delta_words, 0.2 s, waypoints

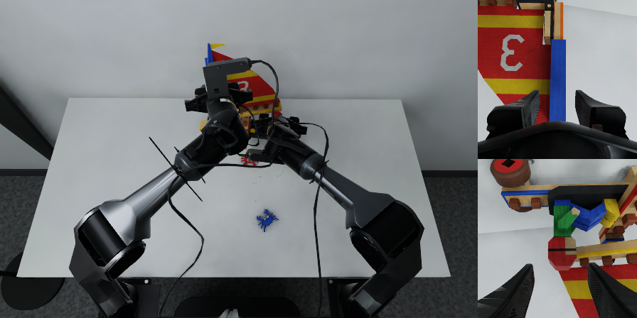R 116 711 450, 10 71 70, -99 0 13, 52. L -49 563 447, -17 52 84, -98 1 -20, 44. Camera 884, 1 91 42, 100 -1 0

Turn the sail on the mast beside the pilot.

R close 1 L left 1 away 4 tipaway 1 open 1
